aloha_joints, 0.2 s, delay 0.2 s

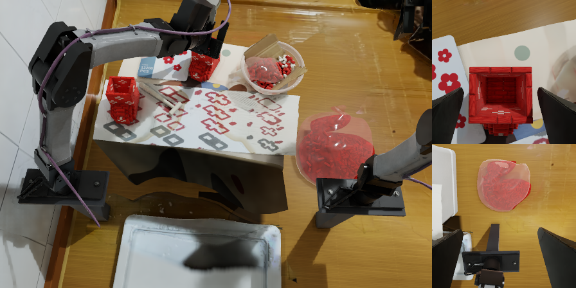R joints -10 86 111 -86 -5 -9, 281 -442 305, 48 -1 -88, 0 -100 1, 87. L joints -46 118 89 -10 -17 -13, 417 37 103, 73 -32 -60, -40 -92 -1, 86. Camera -252 -9 868, 41 1 -91, 3 -100 1
[-0.798, 2.061, 1.548, -0.168, -0.305, -0.233, 0.99, -0.179, 1.498, 1.929, -1.504, -0.081, -0.164, 1.00]

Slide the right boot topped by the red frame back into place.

[-0.797, 2.062, 1.536, -0.163, -0.294, -0.231, 1.00, -0.179, 1.498, 1.929, -1.504, -0.081, -0.164, 1.00]
